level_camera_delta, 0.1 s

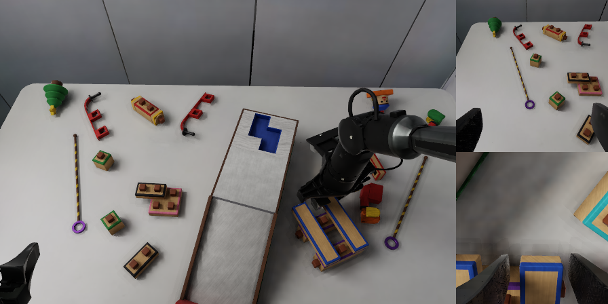R 207 623 329, -2 100 1, 92 1 40, 50. L -301 417 138, -3 52 85, 100 -3 5, 94. Camera 665, 0 81 58, 100 0 0

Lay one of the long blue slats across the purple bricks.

R502505496498501499499 L500500500
